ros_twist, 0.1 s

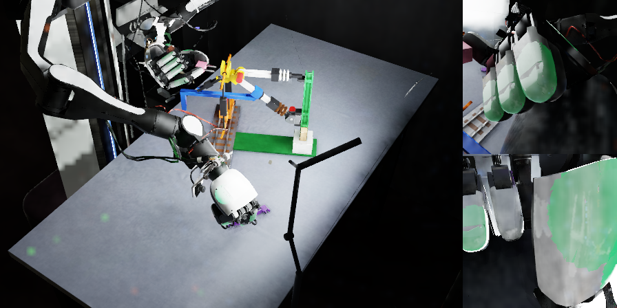R 550 -179 35, 16 47 -87, -93 36 3, 28, tips 33 99 73, 35 46 78, 22 75 8, 38 73 -4, 53 71 -16. L 316 13 264, 94 32 -12, 32 -95 -4, 23, tips 27 -97 78, 26 -47 80, 19 -74 16, 36 -73 4, 52 -73 -7. Camera 999 -866 1044, -40 59 -70, 83 56 0

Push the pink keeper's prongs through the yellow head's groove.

right_twist: {linear: {x: 0.001, y: -0.009, z: 0.004}, angular: {x: 0.01, y: -0.06, z: -0.01}}
right_gripper: {position: 0.034}
right_thumb: {thumb_x: 0.000, thumb_y: 0.000, thumb_z: 0.000}
right_index: {index_x: 0.000, index_y: 0.000, index_z: 0.000}
right_middle: {middle_x: 0.000, middle_y: 0.000, middle_z: 0.000}
right_ring: {ring_x: 0.000, ring_y: 0.000, ring_z: 0.000}
right_little: {little_x: 0.000, little_y: 0.000, little_z: 0.000}
left_twist: {linear: {x: -0.004, y: 0.031, z: -0.007}, angular: {x: -0.08, y: -0.05, z: 0.17}}
left_gripper: {position: 0.007}
left_thumb: {thumb_x: 0.000, thumb_y: 0.000, thumb_z: 0.000}
left_index: {index_x: 0.000, index_y: 0.000, index_z: 0.000}
left_middle: {middle_x: 0.000, middle_y: 0.000, middle_z: 0.000}
left_ring: {ring_x: 0.000, ring_y: 0.000, ring_z: 0.000}
left_little: {little_x: 0.000, little_y: 0.000, little_z: 0.000}
